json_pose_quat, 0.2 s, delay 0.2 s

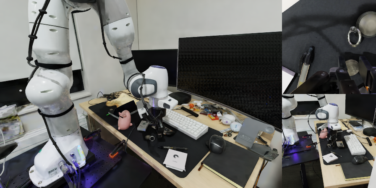R 321 -254 37, 0 0 -100, 72 69 0, 23. Camera -214 -557 488, 75 56 -35, 59 -81 -4
{"arm": {"position": [0.321, -0.254, 0.037], "rotation": [0.002, -0.393, -0.920, 0.000], "gripper": 0.023}}

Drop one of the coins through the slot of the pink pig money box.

{"arm": {"position": [0.319, -0.252, 0.051], "rotation": [0.001, -0.392, -0.920, -0.004], "gripper": 0.017}}
